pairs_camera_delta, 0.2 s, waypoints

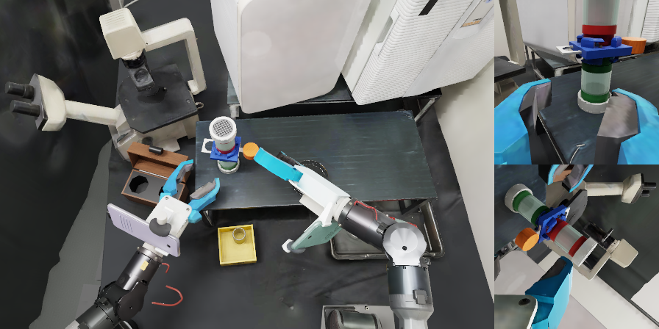R 51 -15 681, -71 -44 55, -59 -6 -80, 76. L -106 20 762, 48 -79 39, 88 43 -20, 55. Camera 910, 0 -40 -92

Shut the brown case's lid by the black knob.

R: position x=+0 y=+0 z=+0 rotation rx=+0.5 ry=+0.0 rz=-0.2 grip=+1 | L: position x=-58 y=-8 z=+10 rotation rx=-11.7 ry=-5.1 rz=-1.0 grip=+1
